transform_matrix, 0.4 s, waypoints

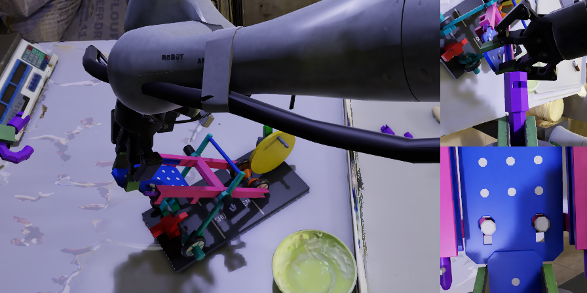R 400 263 251, -27 34 -90, -80 -60 2, 42. L 342 377 420, 30 -66 -69, 5 -71 71, 13. Camera -8 13 846, 62 13 -78, 9 -99 -9
right matrix: 0.532 -0.803 -0.270 0.400 -0.730 -0.596 0.336 0.263 -0.430 0.019 -0.903 0.251; gripper: 0.042
left matrix: 0.953 0.050 0.300 0.342 0.246 -0.706 -0.664 0.377 0.179 0.706 -0.685 0.420; gripper: 0.013

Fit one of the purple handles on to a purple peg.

right matrix: 0.540 -0.789 -0.292 0.400 -0.701 -0.614 0.362 0.253 -0.465 0.009 -0.885 0.248; gripper: 0.002
left matrix: 0.952 0.044 0.304 0.342 0.244 -0.710 -0.661 0.378 0.187 0.703 -0.686 0.419; gripper: 0.000
